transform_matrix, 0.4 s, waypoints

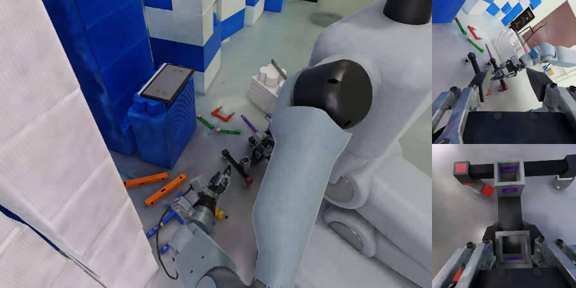R 299 -62 56, 8 49 -87, 99 -17 -1, 34. L 251 180 245, 47 -86 -18, -48 -42 77, 55. Camera -143 566 1000, 50 -44 -75, -66 -75 0
right matrix: 0.151 0.986 0.075 0.299 0.854 -0.169 0.493 -0.062 0.498 -0.010 -0.867 0.056; gripper: 0.034
left matrix: 0.742 -0.478 0.470 0.251 0.276 -0.422 -0.864 0.180 0.612 0.770 -0.181 0.245; gripper: 0.055

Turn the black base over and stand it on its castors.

right matrix: 0.138 0.987 0.082 0.301 0.854 -0.160 0.495 -0.058 0.502 0.002 -0.865 0.052; gripper: 0.000
left matrix: 0.742 -0.478 0.470 0.251 0.276 -0.422 -0.864 0.180 0.611 0.770 -0.181 0.245; gripper: 0.054
